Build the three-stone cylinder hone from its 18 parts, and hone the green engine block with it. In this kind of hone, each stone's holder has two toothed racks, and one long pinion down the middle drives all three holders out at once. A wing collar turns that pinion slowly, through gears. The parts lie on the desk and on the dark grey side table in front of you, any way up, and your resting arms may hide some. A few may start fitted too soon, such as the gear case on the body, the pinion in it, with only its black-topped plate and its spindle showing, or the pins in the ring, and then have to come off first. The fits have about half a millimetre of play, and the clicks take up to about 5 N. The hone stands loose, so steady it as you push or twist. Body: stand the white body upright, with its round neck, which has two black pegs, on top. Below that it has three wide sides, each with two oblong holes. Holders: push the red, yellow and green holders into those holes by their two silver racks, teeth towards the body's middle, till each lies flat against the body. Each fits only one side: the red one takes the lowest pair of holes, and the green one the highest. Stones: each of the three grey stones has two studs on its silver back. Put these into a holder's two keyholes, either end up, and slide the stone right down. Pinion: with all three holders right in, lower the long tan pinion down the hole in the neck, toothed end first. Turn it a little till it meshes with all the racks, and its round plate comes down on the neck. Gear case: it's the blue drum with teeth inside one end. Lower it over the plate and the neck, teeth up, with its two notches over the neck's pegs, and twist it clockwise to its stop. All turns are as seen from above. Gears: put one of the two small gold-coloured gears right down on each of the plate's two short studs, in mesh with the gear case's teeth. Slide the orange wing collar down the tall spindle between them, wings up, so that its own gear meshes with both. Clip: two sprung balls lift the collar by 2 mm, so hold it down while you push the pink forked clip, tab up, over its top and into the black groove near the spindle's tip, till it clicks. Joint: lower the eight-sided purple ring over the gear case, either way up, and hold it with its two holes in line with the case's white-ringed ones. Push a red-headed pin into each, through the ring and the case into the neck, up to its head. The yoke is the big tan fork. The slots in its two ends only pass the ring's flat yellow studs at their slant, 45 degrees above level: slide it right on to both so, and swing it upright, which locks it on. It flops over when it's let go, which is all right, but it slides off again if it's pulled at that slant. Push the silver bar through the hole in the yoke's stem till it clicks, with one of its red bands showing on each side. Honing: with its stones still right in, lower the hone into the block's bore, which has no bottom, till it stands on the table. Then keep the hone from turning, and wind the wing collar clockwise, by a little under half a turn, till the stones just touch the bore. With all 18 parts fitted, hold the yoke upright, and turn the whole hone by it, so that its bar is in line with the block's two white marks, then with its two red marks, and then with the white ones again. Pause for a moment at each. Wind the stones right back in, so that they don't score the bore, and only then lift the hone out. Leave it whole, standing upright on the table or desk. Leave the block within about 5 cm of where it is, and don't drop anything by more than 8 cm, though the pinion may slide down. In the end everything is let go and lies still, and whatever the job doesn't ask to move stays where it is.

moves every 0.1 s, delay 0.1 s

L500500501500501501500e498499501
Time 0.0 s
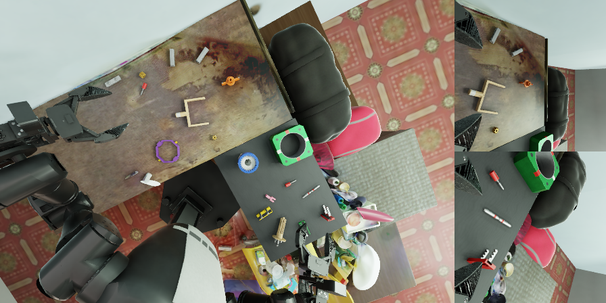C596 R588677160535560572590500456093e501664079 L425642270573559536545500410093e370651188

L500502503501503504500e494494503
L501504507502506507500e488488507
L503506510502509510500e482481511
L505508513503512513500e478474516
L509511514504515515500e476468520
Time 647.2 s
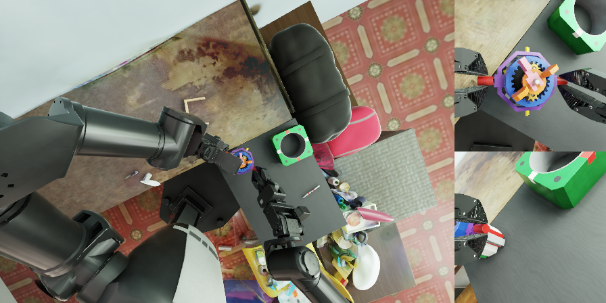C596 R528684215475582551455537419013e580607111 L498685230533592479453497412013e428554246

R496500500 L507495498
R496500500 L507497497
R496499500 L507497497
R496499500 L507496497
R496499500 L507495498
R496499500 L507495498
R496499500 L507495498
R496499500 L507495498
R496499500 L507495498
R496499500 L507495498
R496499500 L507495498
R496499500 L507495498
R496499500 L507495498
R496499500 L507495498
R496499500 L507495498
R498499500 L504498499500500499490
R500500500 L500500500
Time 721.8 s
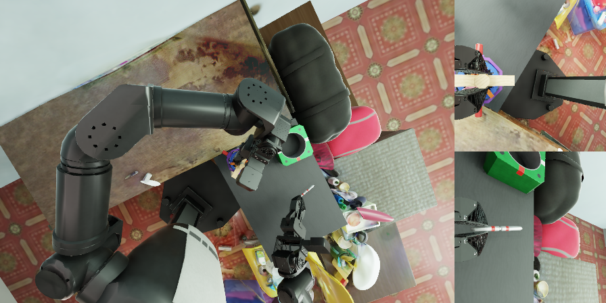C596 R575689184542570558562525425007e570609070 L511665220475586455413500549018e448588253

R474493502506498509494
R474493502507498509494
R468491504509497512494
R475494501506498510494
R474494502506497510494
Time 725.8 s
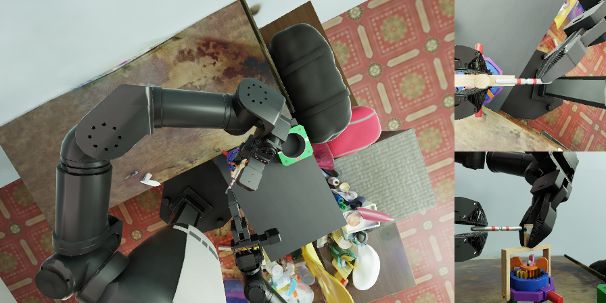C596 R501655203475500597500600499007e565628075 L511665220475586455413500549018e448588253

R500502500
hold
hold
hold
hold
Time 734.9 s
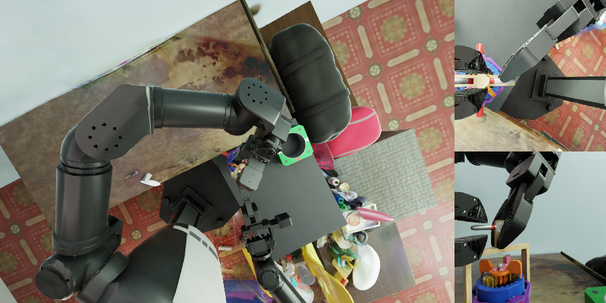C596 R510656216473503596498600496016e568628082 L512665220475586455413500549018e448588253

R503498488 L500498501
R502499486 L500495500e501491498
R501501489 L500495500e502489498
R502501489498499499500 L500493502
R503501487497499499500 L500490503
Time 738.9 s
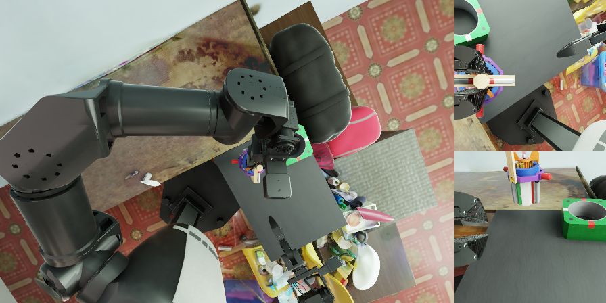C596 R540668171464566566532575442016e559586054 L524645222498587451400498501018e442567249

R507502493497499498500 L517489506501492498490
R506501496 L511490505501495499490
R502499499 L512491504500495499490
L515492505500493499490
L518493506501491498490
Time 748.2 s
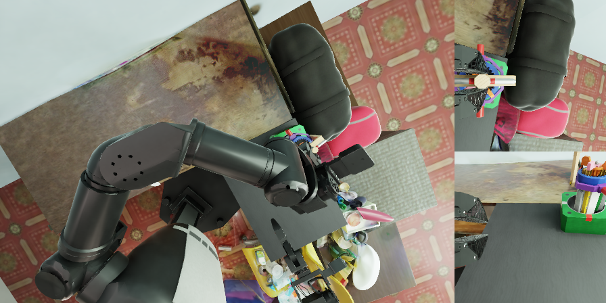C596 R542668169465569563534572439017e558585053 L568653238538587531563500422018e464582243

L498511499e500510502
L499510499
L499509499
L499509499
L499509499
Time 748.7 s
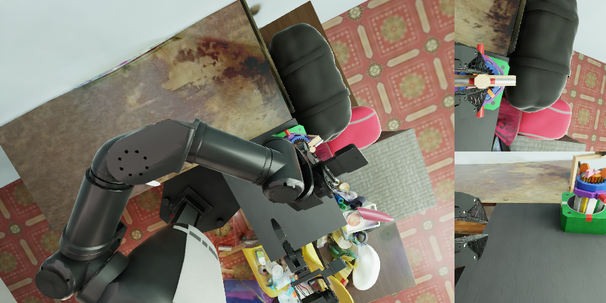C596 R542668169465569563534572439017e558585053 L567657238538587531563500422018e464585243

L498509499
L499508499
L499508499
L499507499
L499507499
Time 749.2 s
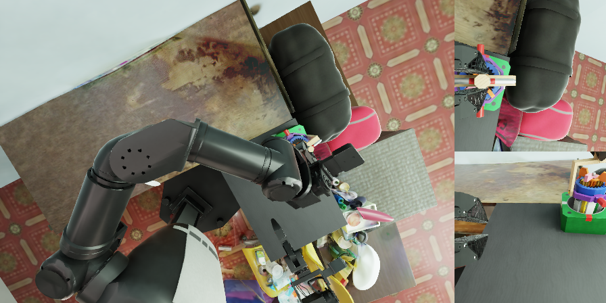C596 R542668169465569563534572439017e558585053 L567660238538587531563500422018e465586243

L499506499
L499506499e499509501
L499506499e499509501
L499506498
L499504499
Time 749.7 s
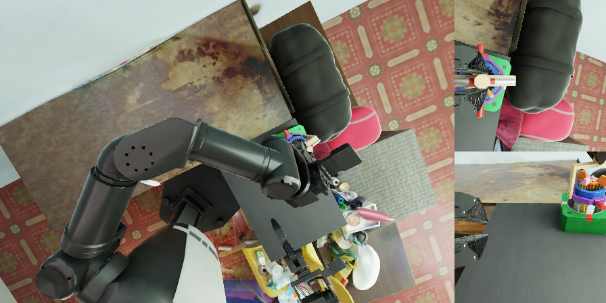C596 R542668169465569563534572439017e558585053 L567662238538587531563500422018e465589243

L499504499
L499504499
L499505499
L499505499
L499505499
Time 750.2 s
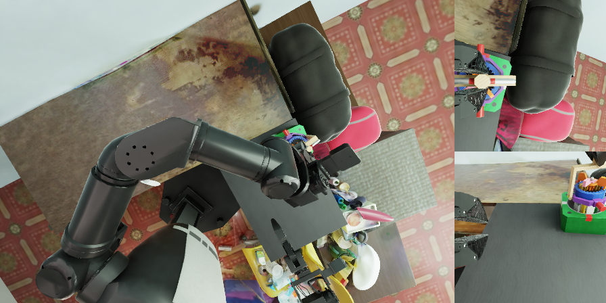C596 R542668169465569563534572439017e558585053 L567663237538587531563500422018e465589243

L499506499
L498506499
L498505499
L499503499
L499503500
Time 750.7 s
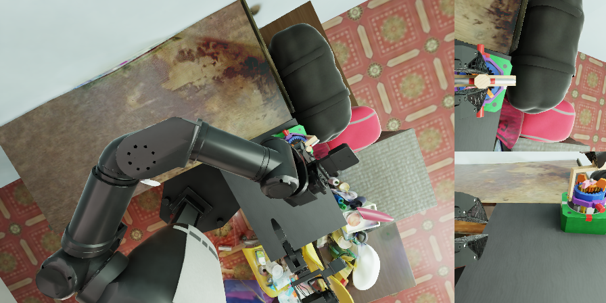C596 R542668169465569563534572439017e558585053 L567663237538587531563500422018e465590244

L499503500
L499503499
hold
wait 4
L496501503494500495490
L493501507489500490490
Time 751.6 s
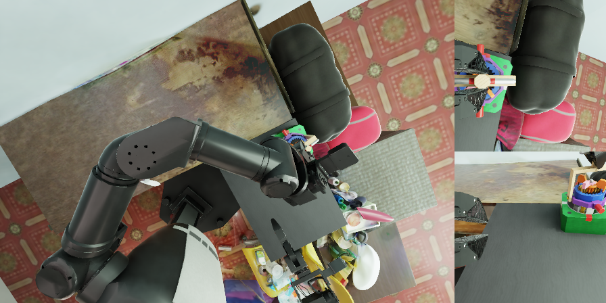C596 R542668169465569563534572439017e558585053 L567664237539587530563498422018e463590244

L490502512486499489490
L490502510486499489490
L491502509486499489490
L491503508486499489490
L491504509487499489490
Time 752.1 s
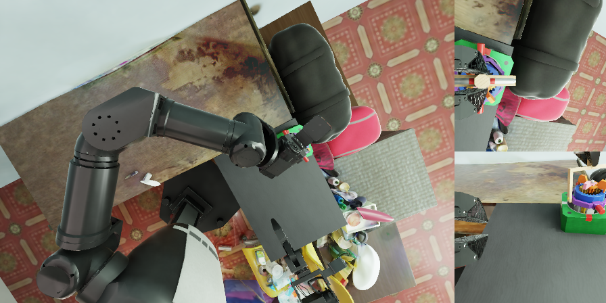C596 R542668169465569563534572439017e558585053 L564665242556582509560468426018e446596253

L491505510487499489490e469508508
L491506510486499489490e472508506
L491506510487499490490
L492507510487499490490
L492507510487500490490
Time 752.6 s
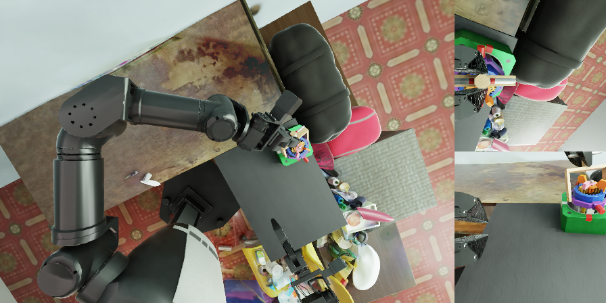C596 R542668169465569563534572439017e558585053 L560668245571570491551440438018e432602257

L494505508492499494490
L495505507493499494490
L496506504491500492490
L495506507491499494490
L496506506492499495490
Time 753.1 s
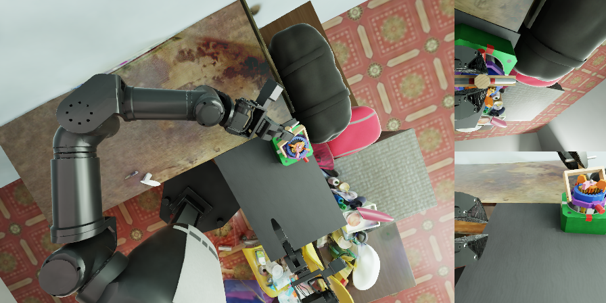C596 R542668169465569563534572439017e558585053 L558671248580557480541424449018e426607257

L496506504492500494490
L496506505492499494490
L497505505494499495490
L497505504494500496490
L497504503495500496490
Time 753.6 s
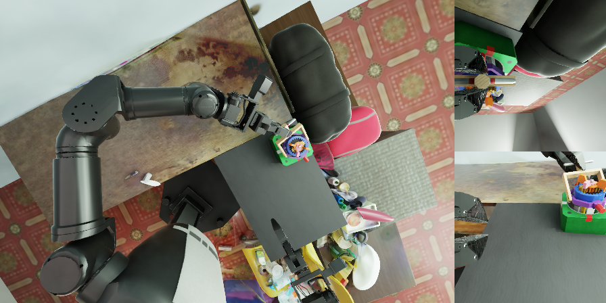C596 R542668169465569563534572439017e558585053 L557673249585545474533415459018e424611256

L498504503495499496490
L498504501495500497490
L498504502496500497490e502501500
L499504501496500497490
L499503500497500499490
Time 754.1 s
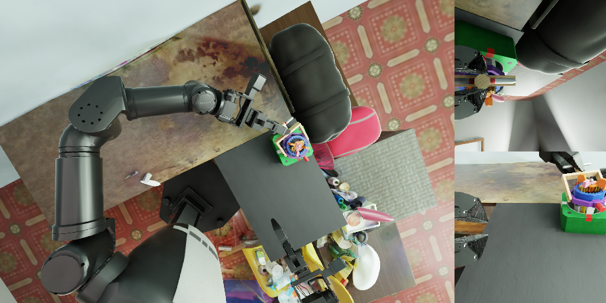C596 R542668169465569563534572439017e558585053 L556675250588537471527410466018e424613256

L499503501497500499490
L498503501497500498490
L498503500497499498490
L499503500497500498490
L499503501497500498490
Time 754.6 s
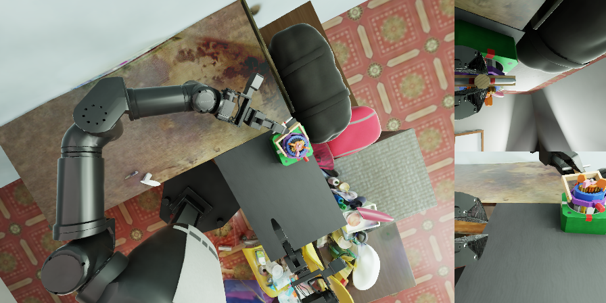C596 R542668169465569563534572439017e558585053 L556676251589533469524408470018e425615255

L499503501497500498490
L499503500497500498490
L499503500497500498490
L499503500497500498490
L499503500497500498490
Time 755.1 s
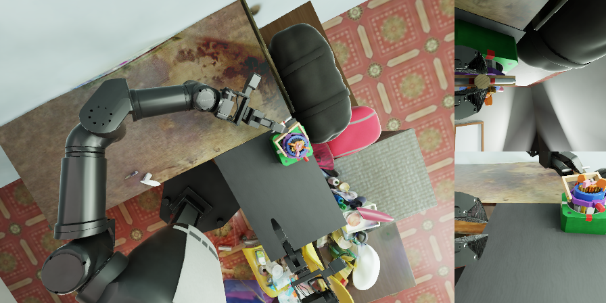C596 R542668169465569563534572439017e558585053 L556677251591528468520405474018e426617255

L499503500497500499490
L499502500
hold
hold
hold
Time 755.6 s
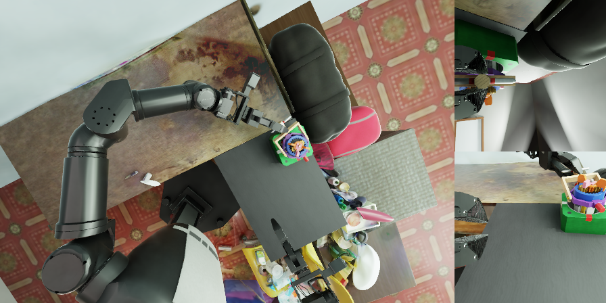C596 R542668169465569563534572439017e559586054 L556677251591526467519405477018e427618254

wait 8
R501500502e502503502
R502500509501498499500e506509505
R503500519503497499500e512517510
R504500528504496498500e516523516
R504500536504494496500e521526524
R503499543505491494500e525526534
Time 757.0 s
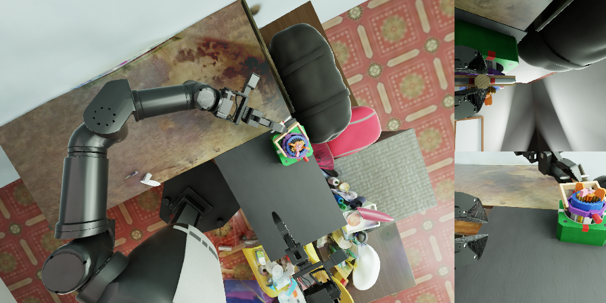C596 R543668177464568563539573444017e564592059 L556677251591526467519404477018e427618254

R503497549505489492500e527521543
R503497552503488489500e527513552
R503495554502487485500e526502560
R505493554501487482500e522490564
R510491552499487478500e517479566
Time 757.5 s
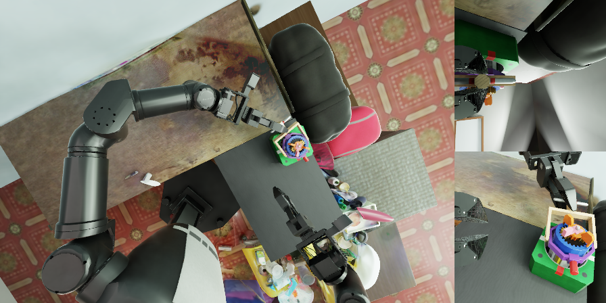C596 R544667202464572559563565458017e576599084 L556677251591526467519404477018e427618254

R516489549498488475500e510469565
R522485546498489473500e502461560
R529481540498491472500e495456553
R533477536499494473500e490455545
R533474530499496475500e486457536
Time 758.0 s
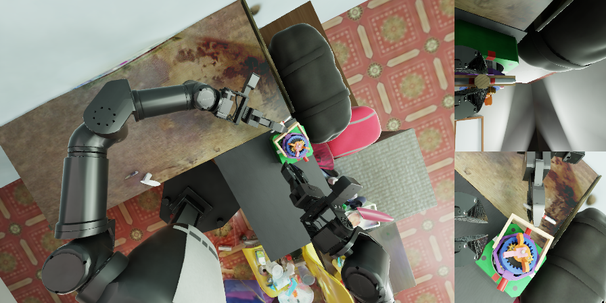C596 R554661225490585551592528472017e580583113 L556677251591526467519404477018e427618254

R530475524499498478500e485464528
R525478517500499483500e487472519
R516487510500499490500e492484511
R509495504499500496500e496494505
R503499501
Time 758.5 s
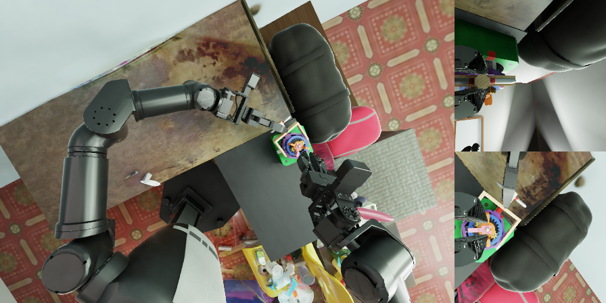C596 R565651234513586550597500475017e574569125 L556677251591526467519404477018e427618254

hold
hold
hold
R501510500500500500540
R501520500500500500540
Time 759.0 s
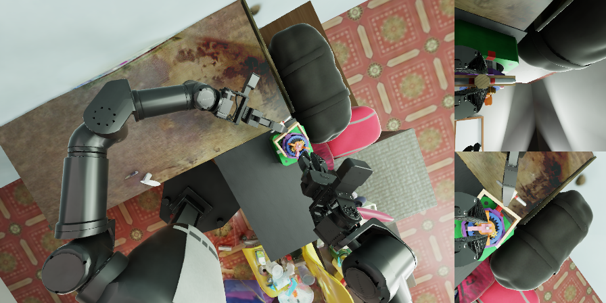C596 R566651234513586550597499475021e574569126 L556677251591526467519404477018e427618254

R498529498500500501540
R497528497499500501540
R498523497499500501535
R498518499500499500523
R498516498499499500511
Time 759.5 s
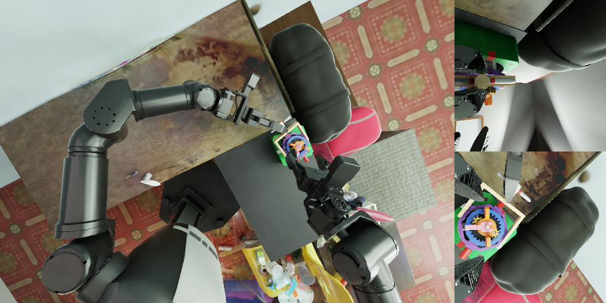C596 R566661235514585551597500474084e575574127 L556677251591526467519404477018e427618254

R498511497
R499508499
R500507500
R499509499
R499509499
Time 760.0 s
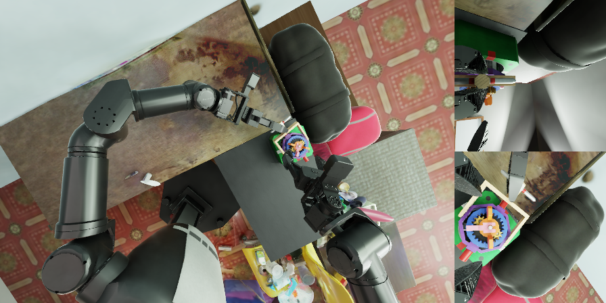C596 R566665234513586550597499475091e576575127 L556677251591526467519404477018e427618254

R499509499
R499509499
R499507499
R499504499
R499502499
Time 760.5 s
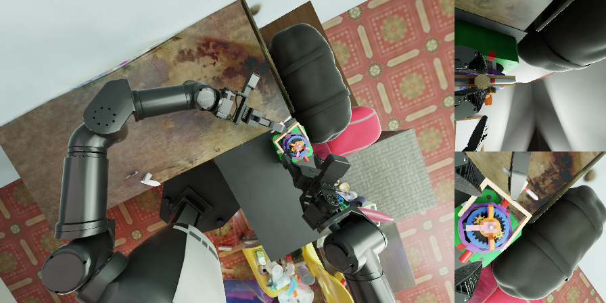C596 R566668234513586550597499475091e576577128 L556677251591526467519404477018e427618254

R499502499
R499502500
R499502500
R499502499
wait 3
R501507504499499500500
R501513508498499500500
R502511506
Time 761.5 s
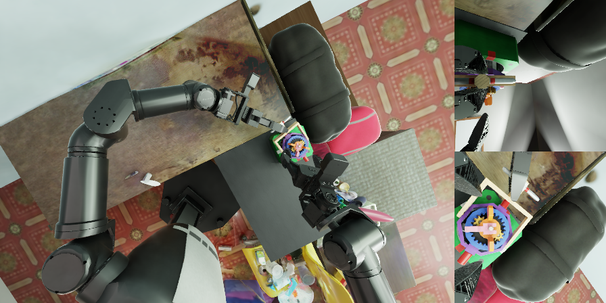C596 R566670235513586549597500476091e576577129 L556677251591526467519404477018e427618254

R502509505498500500500
R503509506
R502509506
R502508504500499499500
R501505503
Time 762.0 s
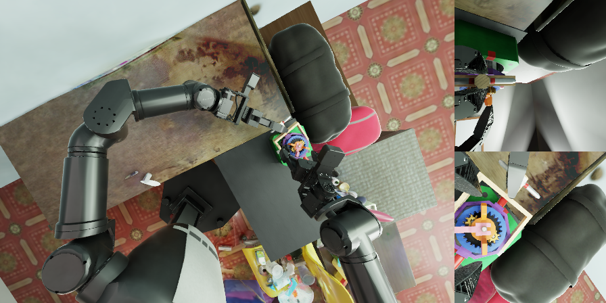C596 R566675238512587547597499477091e574579134 L556677251591526467519404477018e427618254

R501504503
R502504503
R502505503
R502505503
R501504503
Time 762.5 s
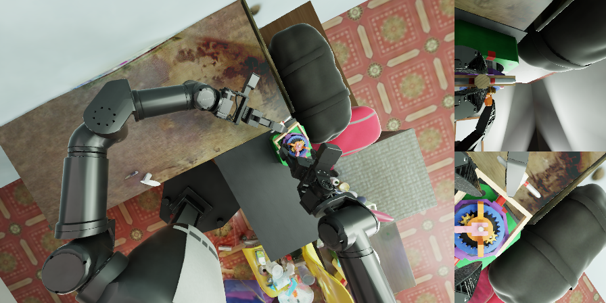C596 R567677239513587548597498477091e574581135 L556677251591526467519404477018e427618254

R501502502500501500460
R501501501500501500460
R501500501500500500460
R501499501500500500460
R501499501500500500460
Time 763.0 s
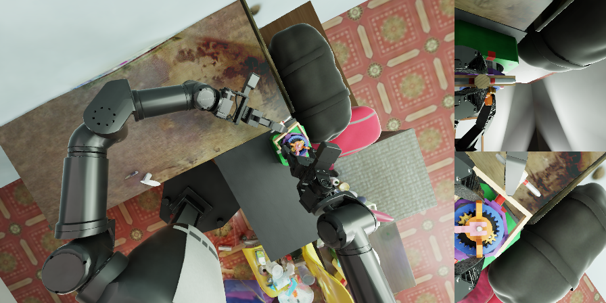C596 R567678239513587548597499477076e574581136 L556677251591526467519404477018e427618254

R501499501500500500460
hold
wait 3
R501500500500508500490
R502500500500516500490
R501500499500518500490
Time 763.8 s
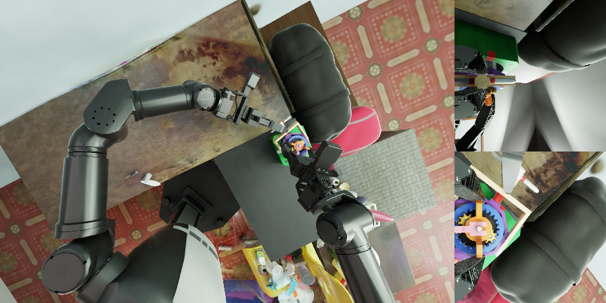C596 R567678239516587546595499469076e574582137 L556677251591526467519404477018e427618254

R501500499500518500490
R501500499500518500490
R501500499500518500490
R501500499500518500490
R501500499500518499490
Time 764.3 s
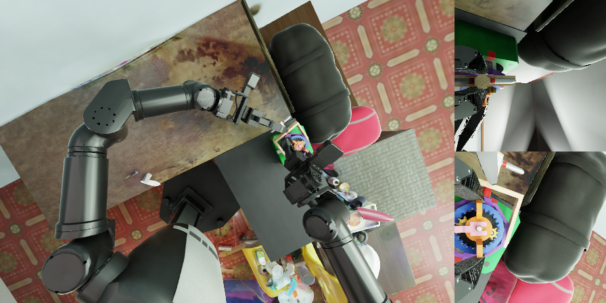C596 R568678239530587538579499439076e573586140 L556677251591526467519404477018e427618254

R501500498500519499490
R501500498500519500490
R501500498500518500490
R502500498500518500490
R502500499500519500490
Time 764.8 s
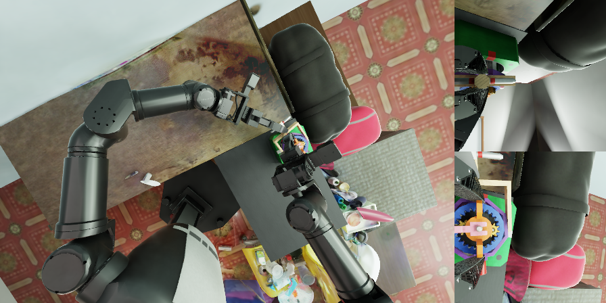C596 R568678238542587525554498416076e570590146 L556677251591526467519404477018e427618254

R502500499500519500490
R502500499500519500490
R502500498500519500490e487502517
R502500498500519500490e486501518
R502500498500518499490
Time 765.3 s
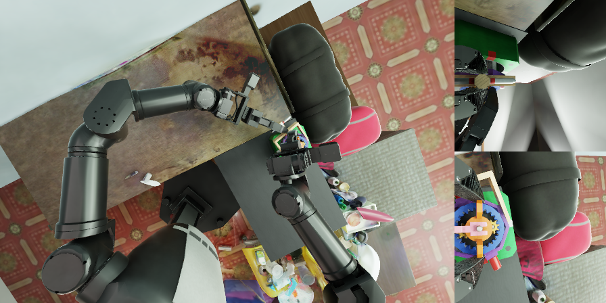C596 R569678237547588509522499402076e564593154 L556677251591526467519404477018e427618254

R502500499500510499490
hold
hold
hold
R501500499500501500514
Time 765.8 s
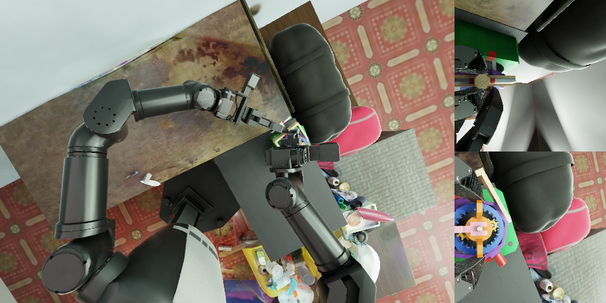C596 R569678237549587504510499401076e561594158 L556677251591526467519404477018e427618254

R501500499500501500510
R501500500500500500508
hold
hold
hold
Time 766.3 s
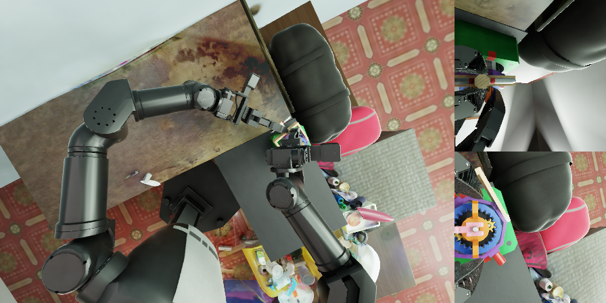C596 R570678237549587503509499400085e561594158 L556677251591526467519404477018e427618254

hold
R497496500
R494492499
R493487499
R492484500
R492484500501497502500
R492485499502493503500
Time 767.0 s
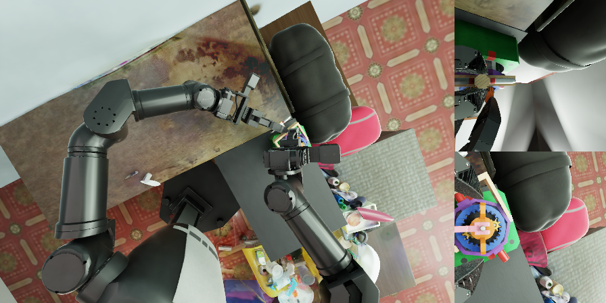C596 R567674236548587504511499401085e562592156 L556677251591526467519404477018e427618254

R495486497503489504506
R496488496504486506506
R498490495505485507505
R498491495505483507500e520491466
R497491494505483507500e518493466
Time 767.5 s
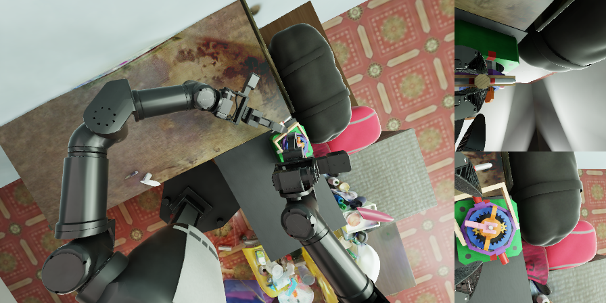C596 R564669235536591520534507406091e570588144 L556677251591526467519404477018e427618254

R499490494505484506500
R499491495505483506500
R499491496505482505500
R501492497505482503500
R502493498505483502500e506502480
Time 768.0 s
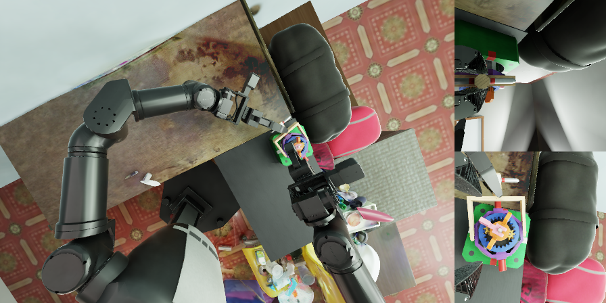C596 R561665232516591537561520424091e577586128 L556677251591526467519404477018e427618254

R504494498504483502500e504502484
R503496499504483502500
R504496499505483501500
R504494499505482501500
R504494499504482500500
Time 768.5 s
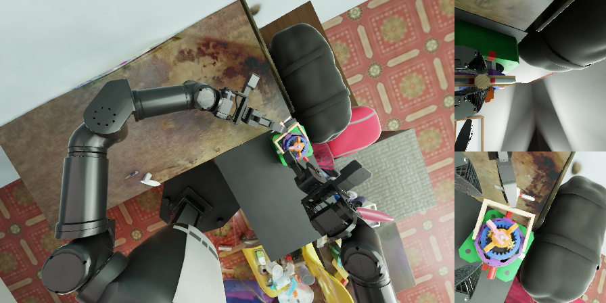C596 R561664231498588547583528451091e579586121 L556677251591526467519404477018e427618254

R505494501504483499500
R504495501505483499500
R503495501505482498500
R502495500504482498500
R502495502504482498500
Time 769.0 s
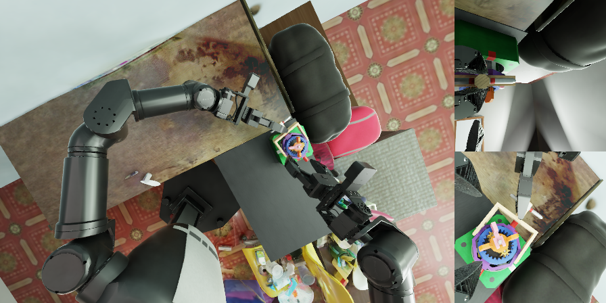C596 R561662230482585550594529485091e579584121 L556677251591526467519404477018e427618254

R502496502504482498500
R502496501504482497500
R502496501504482497500
R501497501503481496500
R502499501503482495500
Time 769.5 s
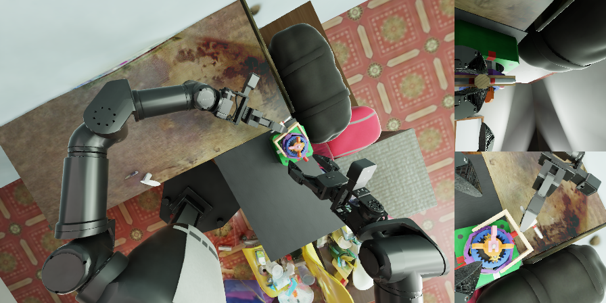C596 R561661230468582547595525520091e578583123 L556677251591526467519404477018e427618254

R502500502503482495500
R503501501503482495500
R503501500502482495500
R503501500502482495500
R503500502502482495500
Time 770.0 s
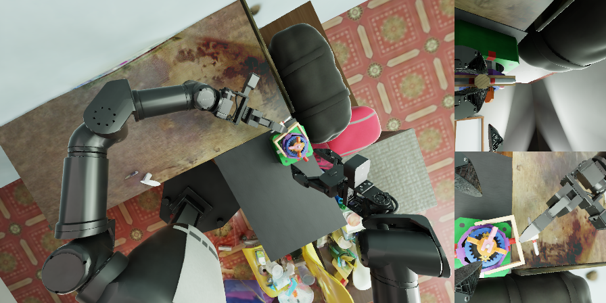C596 R562661231460583540583515553091e577582127 L556677251591526467519404477018e427618254

R504501501502482494500
R504502502502482493500
R504503502501482493500
R504502502501482493500
R505503502501483493500
